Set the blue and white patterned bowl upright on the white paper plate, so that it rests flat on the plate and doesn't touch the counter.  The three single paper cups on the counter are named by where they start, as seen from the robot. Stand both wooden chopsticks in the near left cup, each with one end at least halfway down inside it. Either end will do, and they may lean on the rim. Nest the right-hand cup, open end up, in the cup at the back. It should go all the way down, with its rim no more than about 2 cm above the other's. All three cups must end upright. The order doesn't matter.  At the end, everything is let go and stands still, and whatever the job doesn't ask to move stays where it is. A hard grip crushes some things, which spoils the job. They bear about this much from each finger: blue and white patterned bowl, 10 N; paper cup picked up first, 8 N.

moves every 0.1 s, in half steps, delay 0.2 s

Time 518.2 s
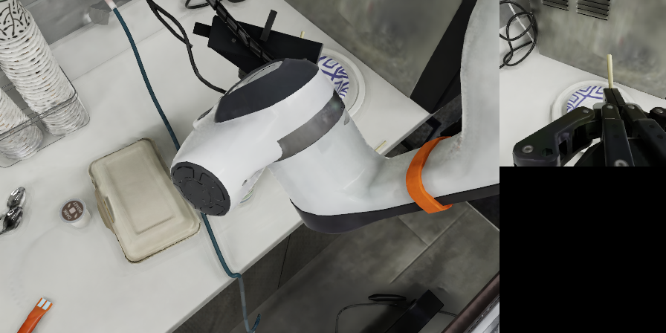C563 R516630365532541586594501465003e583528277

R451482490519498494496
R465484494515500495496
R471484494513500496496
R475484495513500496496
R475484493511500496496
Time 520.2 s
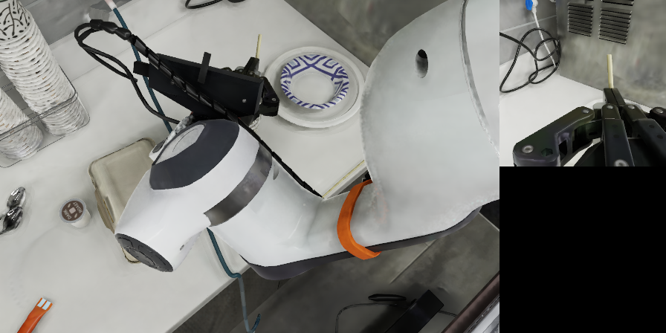C563 R501626360531524592595500468003e570535275

hold
R498524494
R495550489502500499496
R490576480504500499496
R486594475506500498496
R483598474508500498496
R486572481508500498496
R485560486508500498496
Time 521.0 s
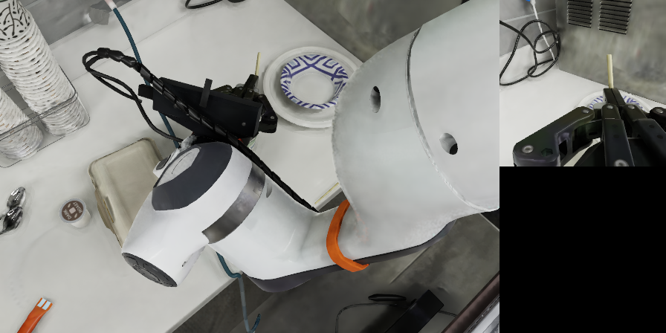C563 R501636358531522592595500468003e565539275

R486550488
R488544489
R491534490
R493528490504500499496
R495524489
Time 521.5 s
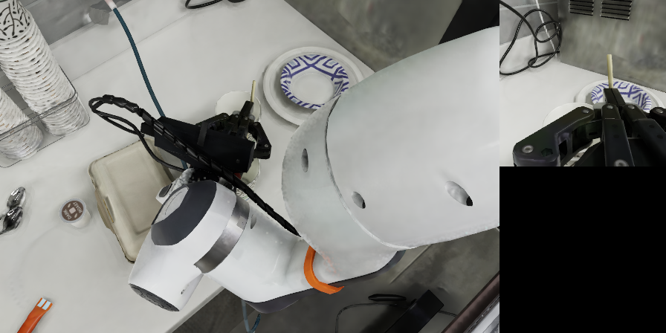C563 R499648355531519593595500469003e557546275

R495522489504500499496
R495518491
R496518493504500499496
R498516492
R497518490504500499496
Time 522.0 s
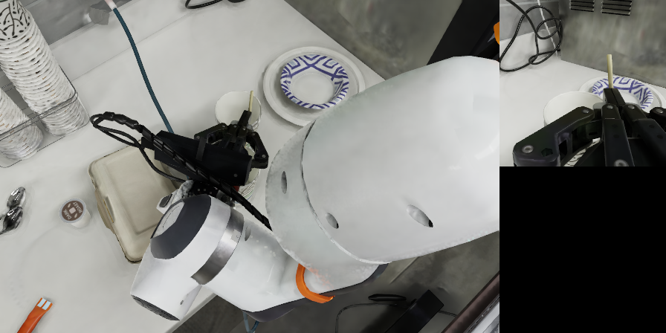C563 R498652353531517594595500469003e554550274

R497518490
R496514493
R496508495
R499504498
hold
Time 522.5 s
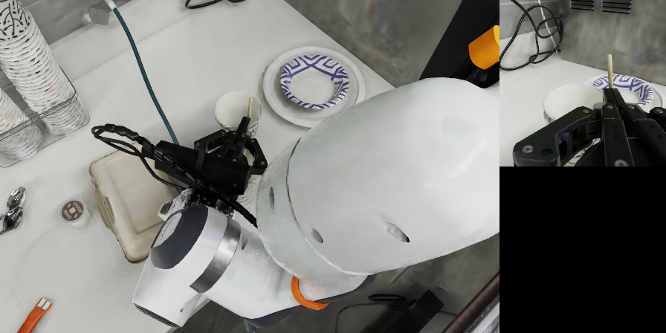C563 R498655352531515594595500469003e552552274

hold
hold
R501502497500502500518
R501502497500502500518
R501502497500502500517
R501502497500500500508
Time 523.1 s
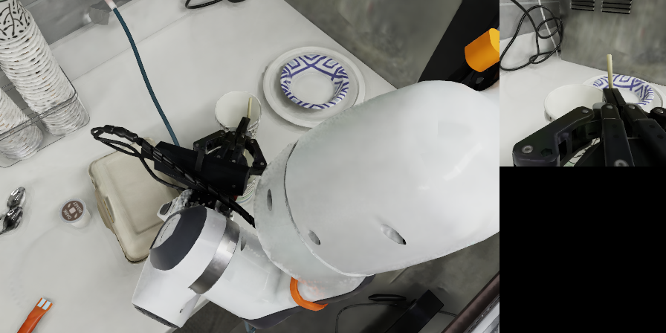C563 R498655352531514594595500469008e551553274

hold
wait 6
R505484484496502501508
R508470466493504504508
R533458473483506512507
R560446485472508517500
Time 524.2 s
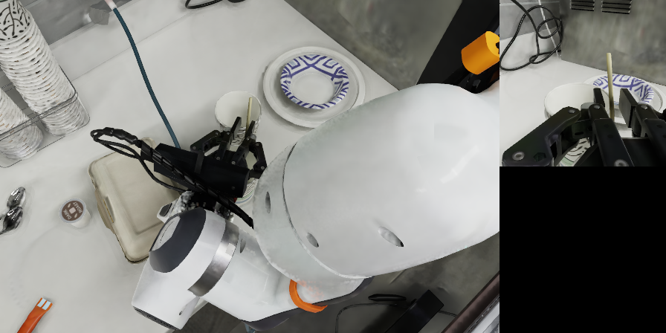C563 R497655351531514594595500469026e552552274

R573446498470508518500
R589450510463508522500
R597456516459508523500
R590464512462506520500
R593464509460504521500
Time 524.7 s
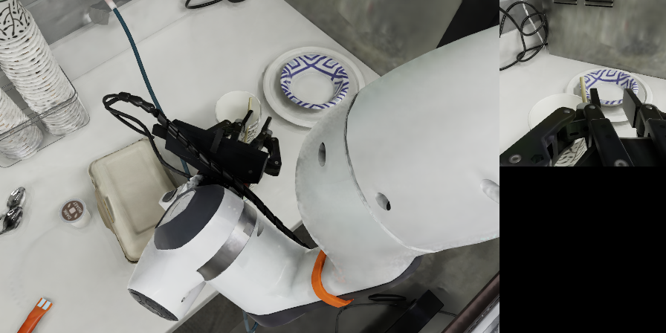C563 R505648350535527590592506462030e561542275

R594464506459504523500
R582470502462502520500
R589474504459504523500
R594480504456504526500
R597494503451506530500
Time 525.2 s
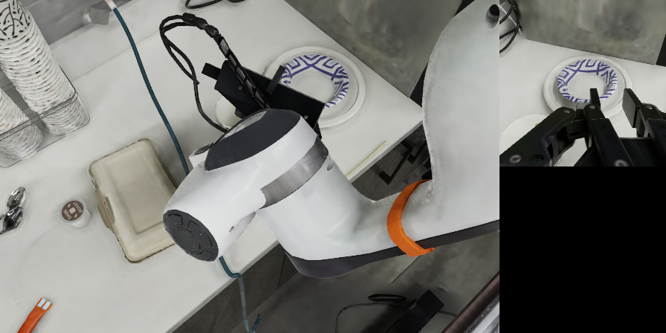C563 R519642354536547580589509454030e580529277

R598502505449506533500
R592516501450506534500
R585528497451506536500
R575546493452506536500
R567556492452506536500
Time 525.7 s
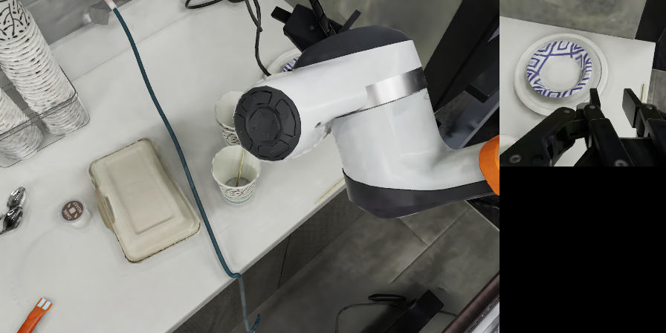C563 R536642357533572561583510444030e599522277

R556568491454506535500
R548576491457506536500
R532558494469502528500
R526562496471502528500
R520570498471504528500
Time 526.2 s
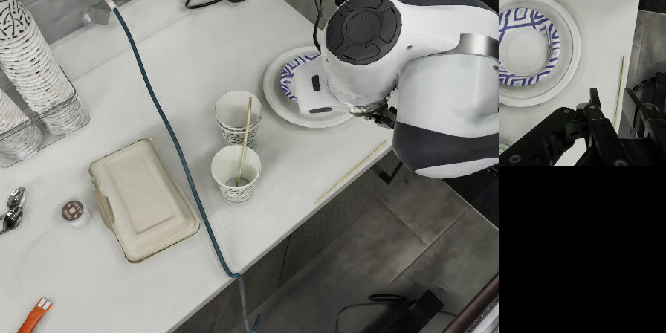C563 R549655356522591536576507435030e606521278

R515568502474504525500
R521576508474504525500
R524582511473504527500
R521574514476504524500
R523570520480502523500
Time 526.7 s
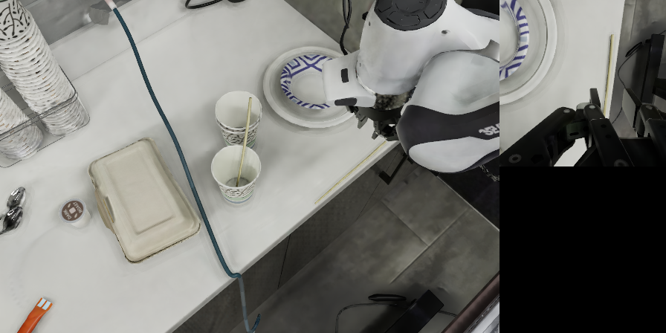C563 R554667354511598516571504429030e604522283

R522560523485502519500
R515550522489500518500
R512542524492500515500
R506532527496500514500
R503520529501498510500
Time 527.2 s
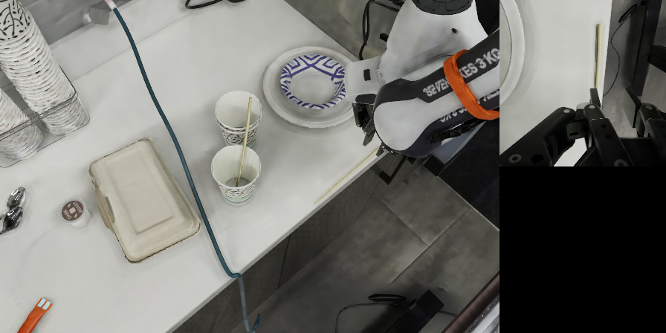C563 R559680352500600499567499425030e596526290

R501516531502498508500
R501512529502498508500
R503512529500498508500
R504514528500498508500
R506516527500498508500
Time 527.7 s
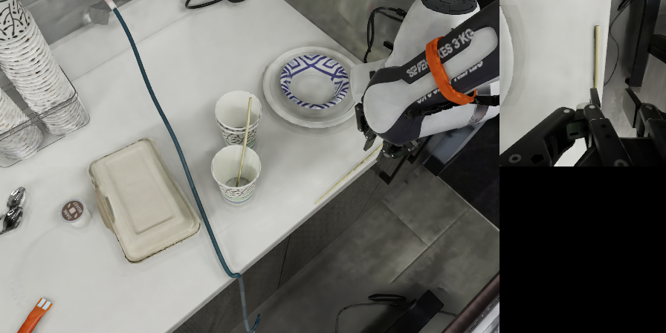C563 R560685352496600494565498424030e593528294

R506514525500498508500
R503508524502498506500
R501502523504498505500
R499498523506496505500
R498494521506496505500
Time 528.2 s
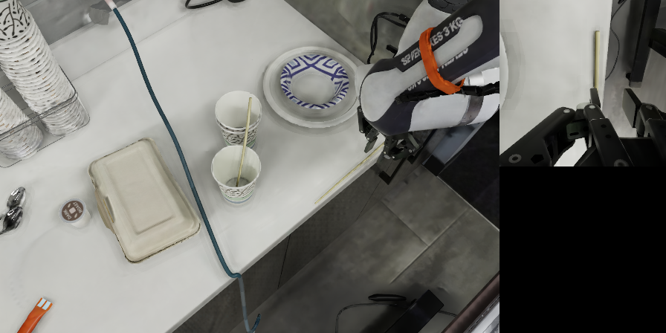C563 R561688353493599491565498424030e592530297

R501494523505496503500
R502494520505498503500
R503496516
R500500508
hold
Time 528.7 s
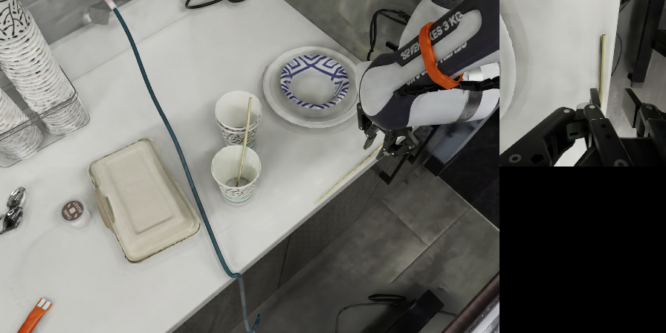C563 R561687355492599492566499424030e592530298

hold
hold
hold
hold
hold
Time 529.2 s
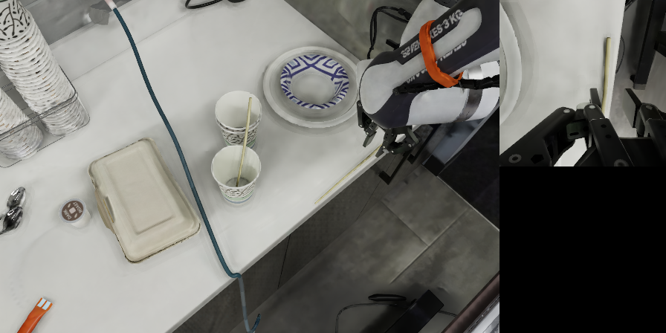C563 R561687356492599493566500425030e592530298

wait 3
R500504500500500500494
R500510500499500498494
R500516500497500499495
R498520501
R495522504497500497500
R494522508
R493522511
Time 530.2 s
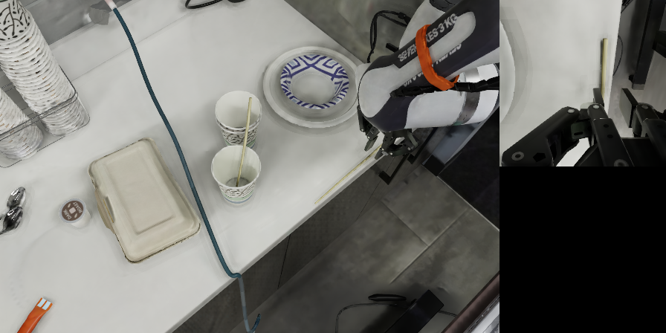C563 R561689355492599492565499424024e591531299

R493524511497498497500
R492524509
R494518508
R494514508
R494512508
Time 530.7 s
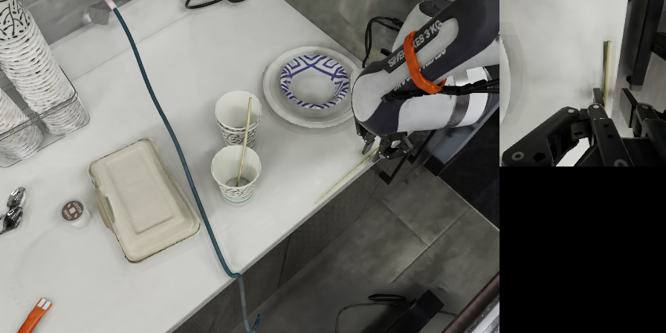C563 R561693355494599491566497425024e589533302

R496508508
R496508508
R496506508
R496506508
R500500500
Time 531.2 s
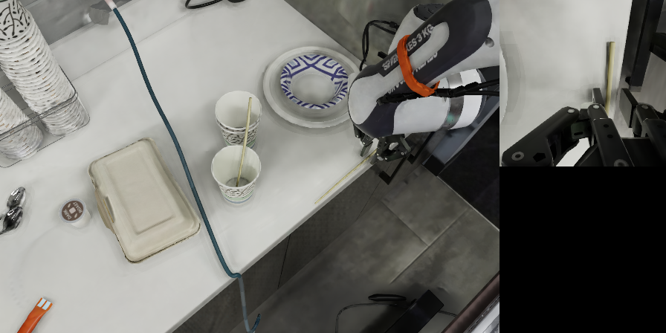C563 R560695355495599491566497425024e587534303

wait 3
R500500500500500500476
R500500500500500500476
R500500500500500500478
R502500499500500500488
hold
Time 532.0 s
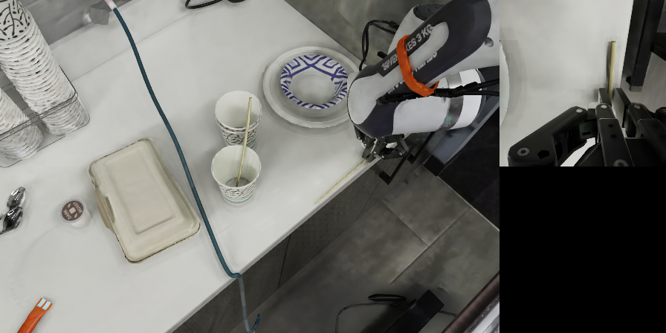C563 R560695355494599491566497425008e587534303

hold
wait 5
R500472500503500497496
R499446498507500496496
R499400498512500492496
R496360493515500489496
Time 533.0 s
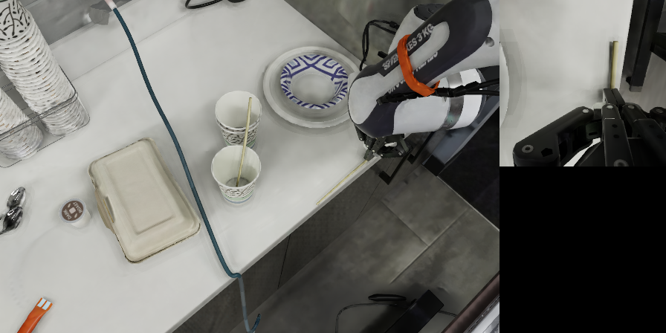C563 R560694356495599491566497425003e588534302

R480332483519502486496
R481364472512504490496
R475362468513504490496
R463372470517506482496
R444368475525506471496
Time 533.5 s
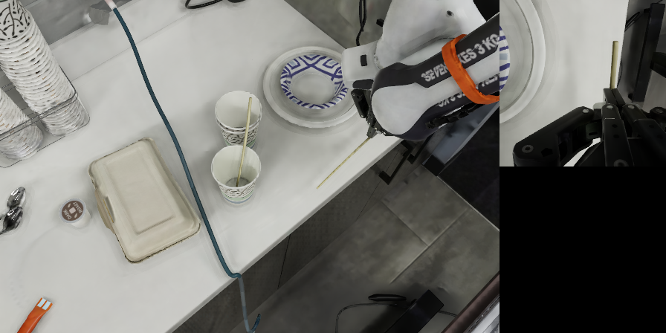C563 R558675358502600503568500426003e597526290

R421366481529506466496
R404366488532506463496
R398370494536506460496
R398376502538506459496
R394386504539508457496
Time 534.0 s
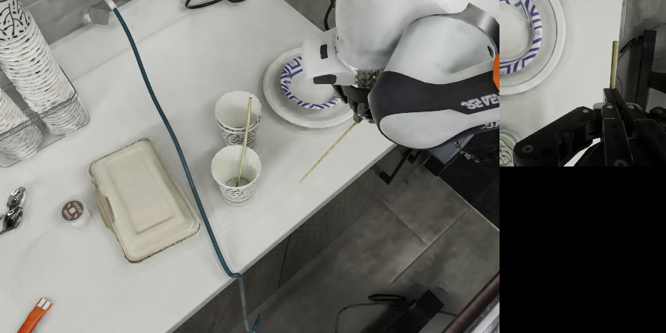C563 R545653354518597518568500427003e605521279

R391400507541508456496
R398426509536508460496
R411452509531508465496
R428470512527508473496
R446476515524508476496
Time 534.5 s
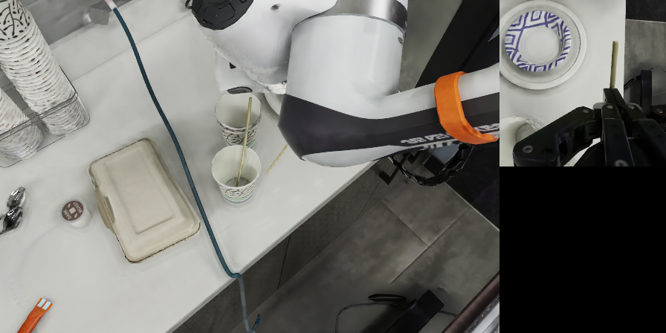C563 R527635350539585537569500428003e596523278

R459476515521508481496
R471476513517508486496
R476476510515508489496
R479476507515506489496
R478476505515506489496
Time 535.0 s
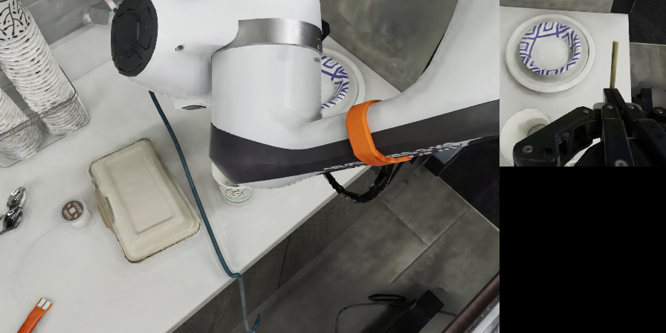C563 R518633351547577543568498427003e584528280

R478476503515506489496
R477478501515506489496
R478478503516506491496
R484480503514506491496
R489480505513506494496
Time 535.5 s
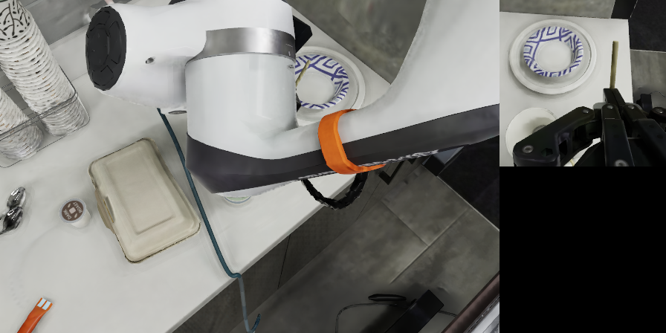C563 R515632350551574545568498427003e580529281

R494480506511506495496
R498480507511506495496
R498480507511506496496
R500480506511504496496
R497484503510504497496
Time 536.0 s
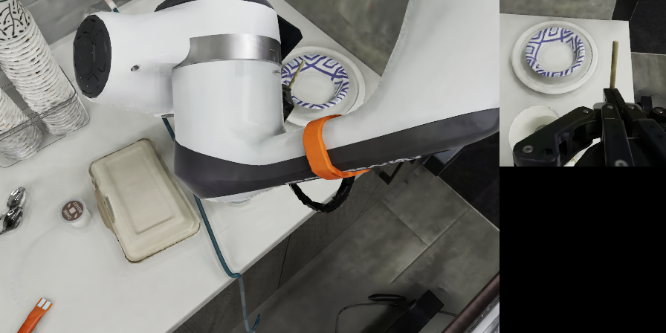C563 R513632350552572546568498427003e578531281

R498490501506502498496
R499496503
R501500504
R504500505
R503500503
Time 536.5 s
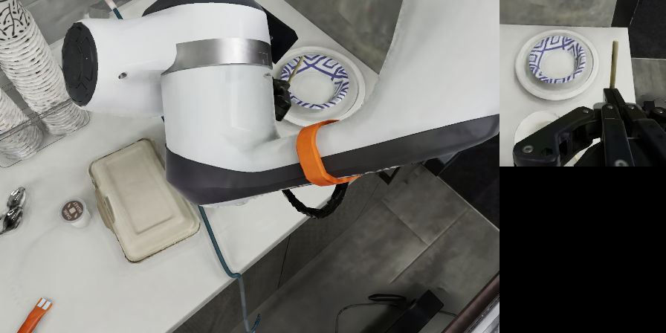C563 R512630350554569548567500425003e577531280

hold
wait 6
R491522492505500494496
R481542485510500486496
R469566476517500480496
R459584471521502474496
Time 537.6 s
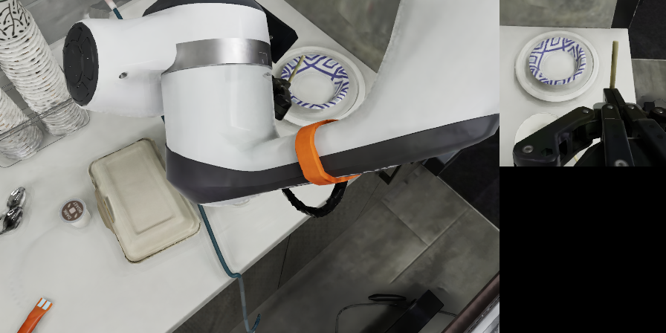C563 R513630350554568549567500425003e576532280

R456590472521502474496
R465566482517502482496
R467556487516504485496
R472542492513504488496
R475536493513504488496
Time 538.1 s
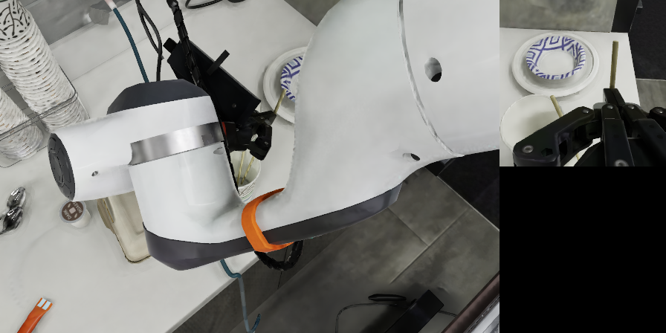C563 R507644345561555556568499426003e563541280

R481526493510504491496
R485526492508504493496
R487524492506502494496
R489522493506502494496
R492518494505502496496
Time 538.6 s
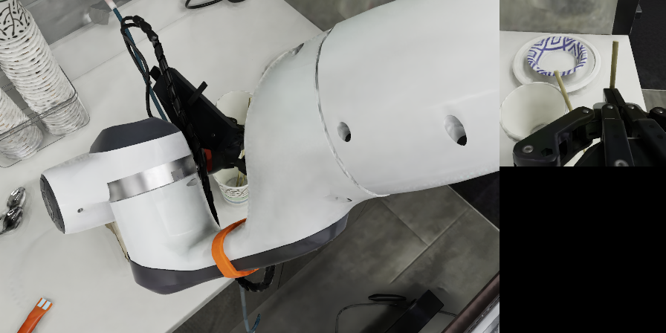C563 R504649344565548559567499426003e555549279

R492518494505502496496
R494518495505504496496
R494518495505504496496
R494520494505502496496
R496516495
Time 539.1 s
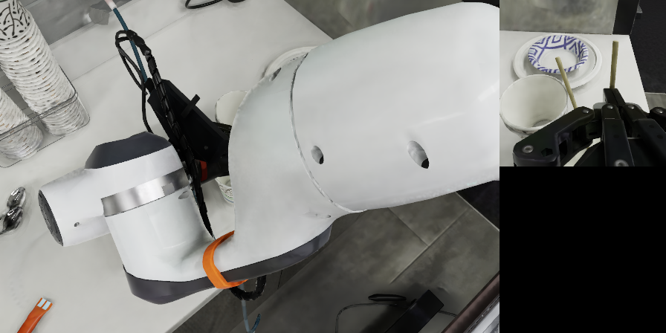C563 R503652343566546560567500426003e552553279

R499510496
R499506498
hold
R501502497502504499518
R501502497502504499518
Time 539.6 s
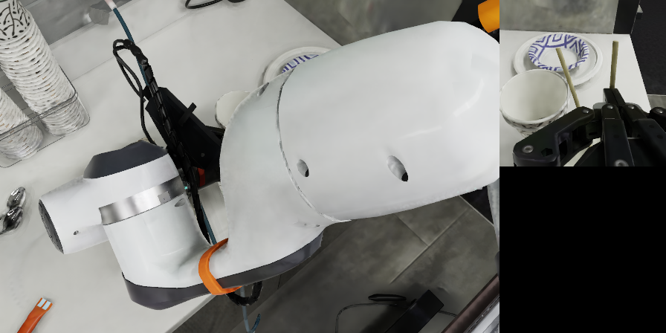C563 R502654342566544561568500426003e550555279

R501504497502502499517
R501504497500502500509
R501504497
hold
hold
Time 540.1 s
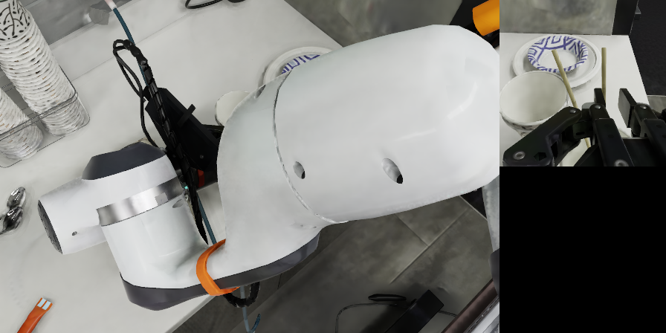C563 R502654342567543560567500426021e550555279

hold
hold
hold
hold
R488484489
R474466477497500503500
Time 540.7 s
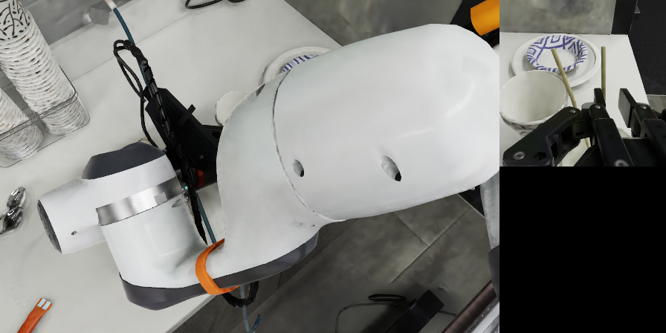C563 R502655342567544560566500425022e550556279

R458440465487500512528
R449420457477498522528
R452408454470500530525
R460400458465500534517
R465404461461498537508
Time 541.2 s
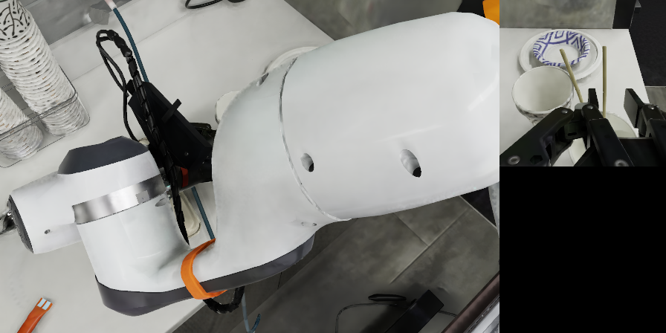C563 R495648338564550558566502425037e552553279

R464412465459496538500
R470434472466494533500
R478454476473494527500
R488480481481494519500
R497500484487494510500
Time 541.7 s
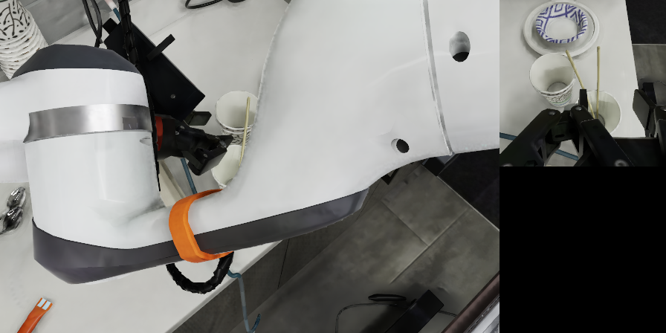C563 R488630332553571546565502424050e561543279

R503512489489494505500
R503514491493494504500
R502512493493494504500
R502510493493494504500
R503506495493494504500
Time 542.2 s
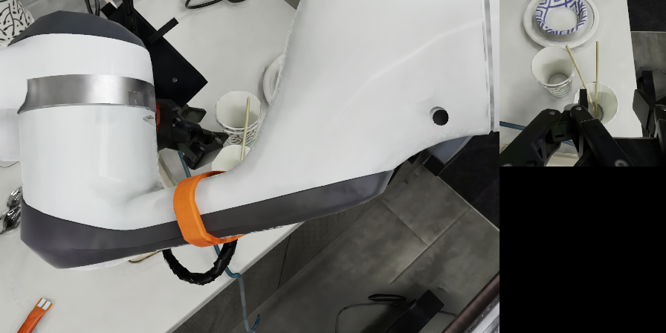C563 R486628331549576543565501424050e564540280

R505500496497496503500
R506496498
R504496501
hold
hold
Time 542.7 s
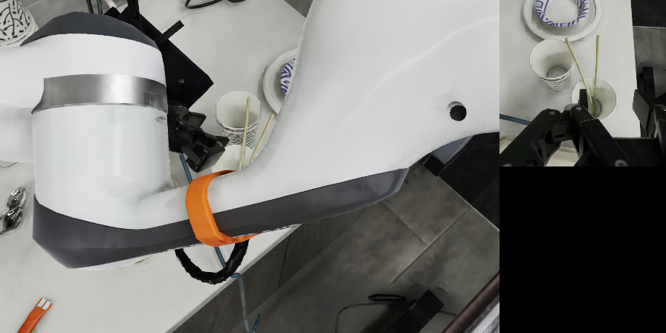C563 R487629330547578542567500425050e565539279

hold
R496502501
R496502499
R496500499
R496500499
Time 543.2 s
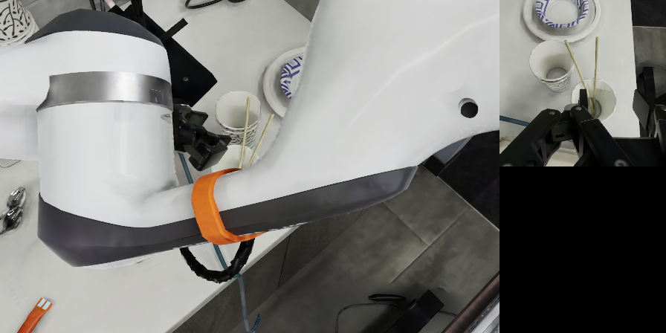C563 R487629330546578542567501425050e566538279

R496500499
R496500499
R496500499
R496502499
hold
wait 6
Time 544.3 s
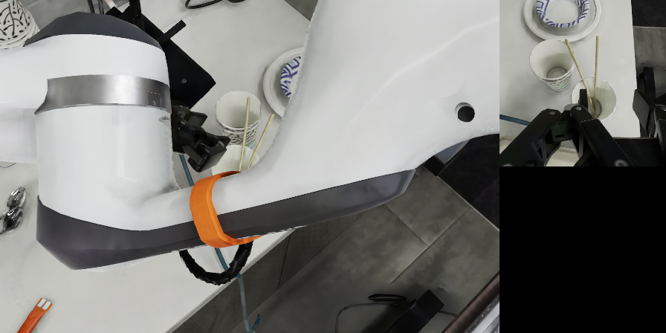C563 R487629330546578542567501426050e566538279

hold
hold
R502498499
R504498499
R504498499
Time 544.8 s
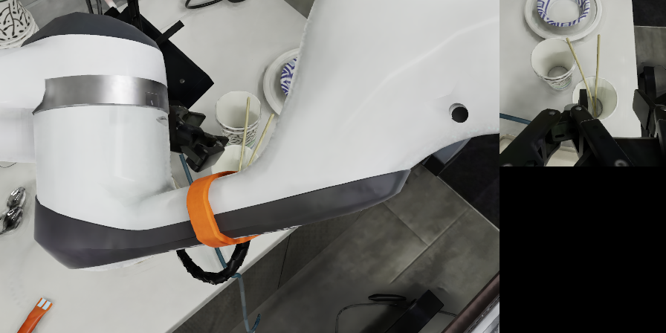C563 R486629330546578542567501426050e566539279

R504498499
R504498499
R504498499
R504498499
R504498499
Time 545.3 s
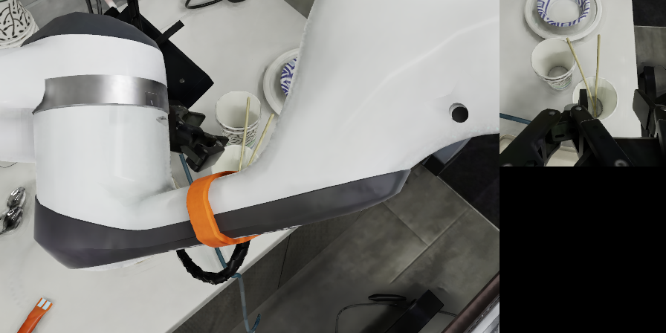C563 R486629330546578542567501426050e566539279

hold
hold
hold
hold
hold
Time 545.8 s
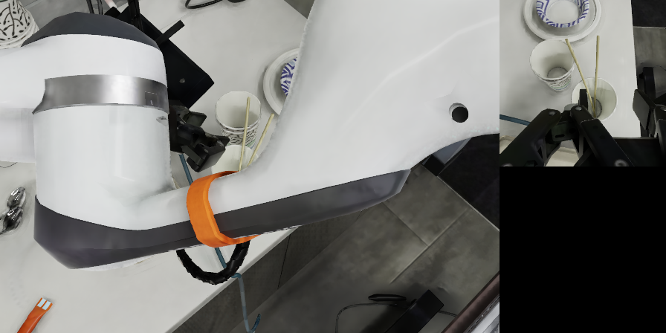C563 R487629330547578542567501425050e566539279

done
